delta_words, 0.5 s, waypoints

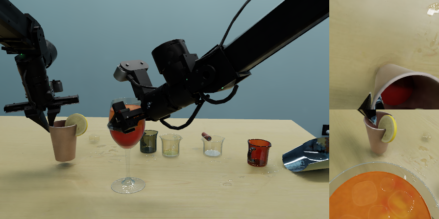R -85 170 610, -72 48 50, 57 0 82, 77. L -291 220 719, 4 94 33, 98 -11 18, 5. Camera 320, 0 23 97, 100 0 0

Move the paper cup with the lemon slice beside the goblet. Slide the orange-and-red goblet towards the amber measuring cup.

R right 39 up 3 near 40 tipaway 2 cw 1 tipleft 3 close 41 L right 55 up 3 near 117 tipaway 1 ccw 35 close 5
